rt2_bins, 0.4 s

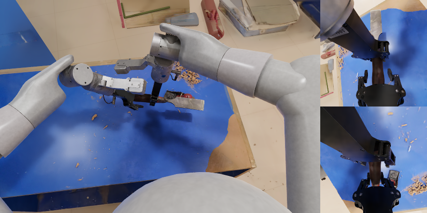R 490 16 108, -3 18 -98, 96 -25 -8, 30. L 500 64 110, 12 -64 -76, -93 20 -32, 60. Camera 108 29 779, 46 -5 -89, -10 -100 0

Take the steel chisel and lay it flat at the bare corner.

0 115 107 125 124 128 156 255 134 186 151 128 128 128 37
